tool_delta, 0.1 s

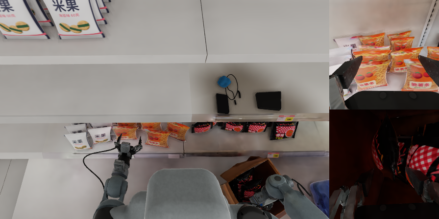R 502 1251 63, 8 98 -15, -39 17 90, 64. L -187 1092 393, 12 30 95, 99 3 -14, 101. Camera 1323, -1 89 45, 100 1 0

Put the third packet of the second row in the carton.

R499506442491500502501
